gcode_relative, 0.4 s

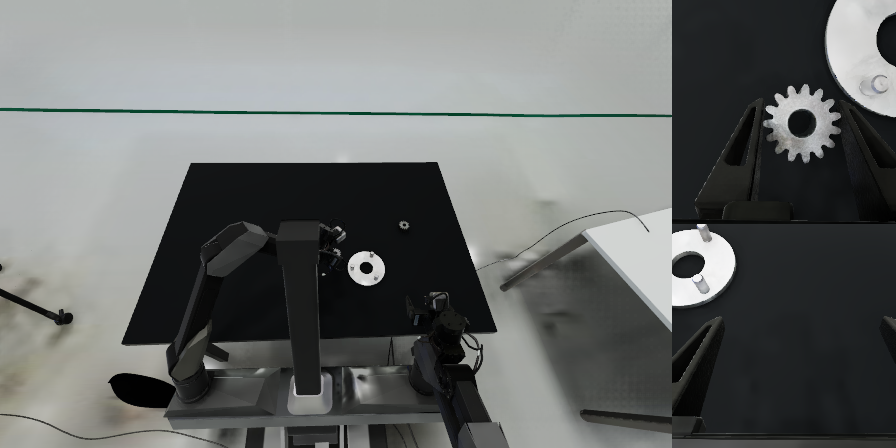R 144 -339 133, 89 -3 -45, -3 -100 2, 94. L 333 -78 68, 42 -48 -77, -76 -65 -1, 42. Camera -128 -49 930, 56 -3 -82, -3 -100 2

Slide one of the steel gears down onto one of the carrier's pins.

T2 G91 G1 X-8.9 Y-31.1 Z-1.9 A0.0 B0.0 C-3.5 S28.7
